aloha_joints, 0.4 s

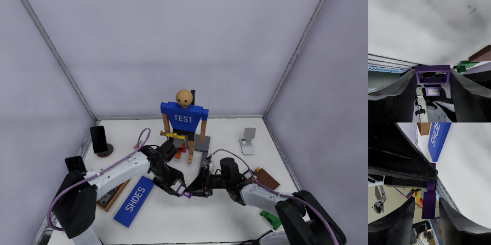R joints 24 84 29 22 -52 61, 212 -44 124, 16 93 -32, 0 -33 -95, 34. L joints -41 103 78 -55 18 -95, 225 -1 111, -7 -34 -94, 79 -59 16, 41. Camera -79 -18 836, 69 -1 -72, -2 -100 0
[-0.717, 1.796, 1.354, -0.956, 0.309, -1.650, 0.45, 0.421, 1.459, 0.501, 0.386, -0.913, 1.062, 0.38]

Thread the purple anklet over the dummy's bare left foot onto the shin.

[-0.718, 1.791, 1.346, -0.933, 0.292, -1.648, 0.00, 0.334, 1.369, 0.488, 0.212, -0.980, 0.984, 0.38]
